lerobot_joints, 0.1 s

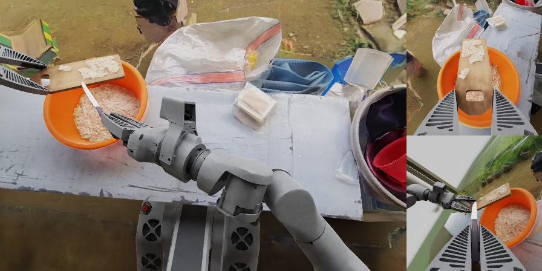R joints -55 -30 -27 -134 116 -36 -43, 442 169 291, 42 86 -29, 40 -46 -79, 15. L joints -49 65 132 -60 -50 11 -78, 570 411 235, 18 -47 -86, -90 -43 5, 78. Camera 240 -76 767, 35 7 -94, 8 -100 -4
{"right_j1.pos": -55.1, "right_j2.pos": -30.1, "right_j3.pos": -26.7, "right_j4.pos": -134.1, "right_j5.pos": 115.8, "right_j6.pos": -36.3, "right_j7.pos": -43.4, "right_grip.pos": 13, "left_j1.pos": -48.7, "left_j2.pos": 64.9, "left_j3.pos": 131.7, "left_j4.pos": -60.0, "left_j5.pos": -50.4, "left_j6.pos": 11.0, "left_j7.pos": -78.3, "left_grip.pos": 65}

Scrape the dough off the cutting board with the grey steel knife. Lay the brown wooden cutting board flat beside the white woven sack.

{"right_j1.pos": -54.8, "right_j2.pos": -23.5, "right_j3.pos": -31.4, "right_j4.pos": -131.7, "right_j5.pos": 112.3, "right_j6.pos": -31.8, "right_j7.pos": -44.4, "right_grip.pos": 0, "left_j1.pos": -57.0, "left_j2.pos": 63.0, "left_j3.pos": 142.3, "left_j4.pos": -59.4, "left_j5.pos": -54.1, "left_j6.pos": 8.2, "left_j7.pos": -78.4, "left_grip.pos": 32}
